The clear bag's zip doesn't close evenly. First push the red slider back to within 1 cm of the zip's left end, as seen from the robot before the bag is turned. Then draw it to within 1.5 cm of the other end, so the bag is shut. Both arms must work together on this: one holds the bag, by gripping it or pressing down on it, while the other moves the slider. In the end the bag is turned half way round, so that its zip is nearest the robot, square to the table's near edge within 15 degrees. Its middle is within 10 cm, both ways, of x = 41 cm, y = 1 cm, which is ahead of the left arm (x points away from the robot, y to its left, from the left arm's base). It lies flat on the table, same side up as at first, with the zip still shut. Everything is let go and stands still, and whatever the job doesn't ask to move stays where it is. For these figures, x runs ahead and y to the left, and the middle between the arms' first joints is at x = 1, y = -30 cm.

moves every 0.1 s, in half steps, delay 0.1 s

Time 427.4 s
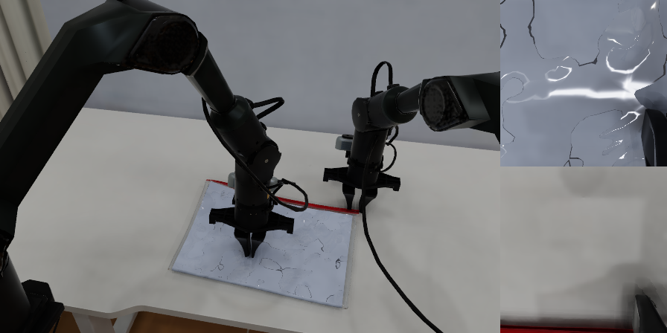C538 R553658412499600505599502483014 L500655379498600498598502483000

R478484523527492505500 L525450607516530487500
R484484521521494504500 L519460588514524489500
R483486519521494504493 L516474584513524491500
R483486518521494504493 L515488581513526491500
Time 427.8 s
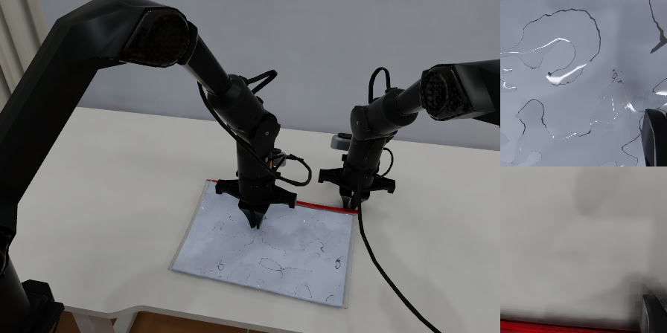C538 R550658413496599516599506486004 L503650393503600504595498469000

R487486517519494504500 L512490571511524494500
R490490514515496501500 L505502550507514495500
R496494511508496500500 L504514532506506497500
R500494508506498501500 L504510524506502497500
